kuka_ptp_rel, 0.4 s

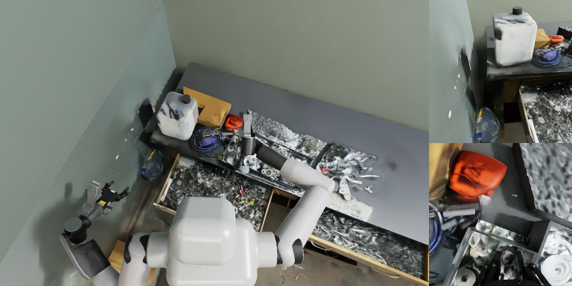R joints 67 40 -85 -91 128 25 -67, 520 -161 70, 42 -4 -91, -10 -100 0, 22. L joints 44 17 -59 -120 -14 25 -69, 268 426 159, 77 -31 -56, -39 -92 -3, 70. Camera -18 -11 1293, 40 0 -91, 0 -100 0

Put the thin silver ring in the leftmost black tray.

R: PTP_REL {A1 0.05, A2 0.03, A3 -0.05, A4 -0.05, A5 0.03, A6 -0.08, A7 0.02}
R: GRIP(36.7)
